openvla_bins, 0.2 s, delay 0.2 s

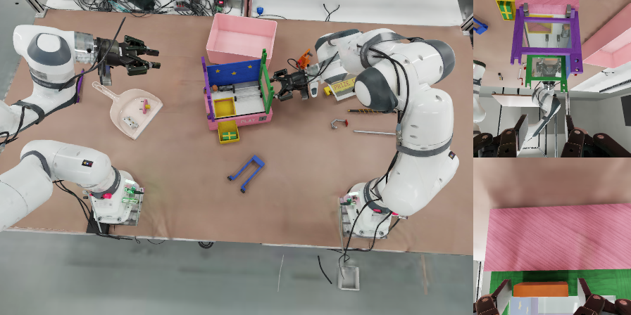R 143 -308 1147, -93 22 28, 13 94 -32, 77. L -265 -326 830, 87 -5 49, -23 -92 32, 44. Camera 1090, 1 -32 -95

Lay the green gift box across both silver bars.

128 128 128 128 128 128 231 128 128 128 128 128 128 135
